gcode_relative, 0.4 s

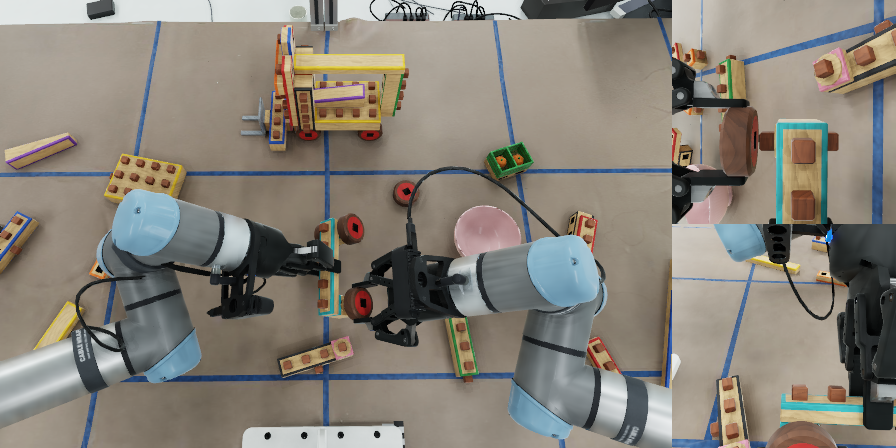R 305 -63 128, 2 71 -71, 100 1 3, 51. L 366 -11 113, -2 -70 -71, 1 71 -70, 32. Camera 186 -21 805, 35 -1 -94, -2 -100 0

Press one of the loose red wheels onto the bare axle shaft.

T1 G91 G1 X-0.5 Y3.0 Z-3.9 A0.0 B0.0 C0.0 S10.7
T2 G91 G1 X0.0 Y0.0 Z0.0 A0.0 B0.0 C0.0 S0.0
